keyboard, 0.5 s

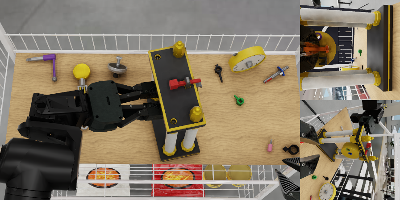R 242 839 185, -71 35 61, 65 -1 76, 20. L 43 856 327, 93 28 23, -24 -1 97, 7. Camera 1025, 0 94 35, 100 0 0

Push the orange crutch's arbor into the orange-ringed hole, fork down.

R> x1 L> d3 r2 w1 x7
